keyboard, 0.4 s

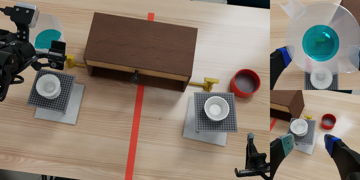R 261 648 119, -9 51 86, 99 0 11, 47. L -214 675 340, 15 76 63, 97 -1 -22, 85. Camera 899, 0 95 31, 100 0 0

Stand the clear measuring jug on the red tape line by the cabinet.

L> d46 r3 s42 e17 x41
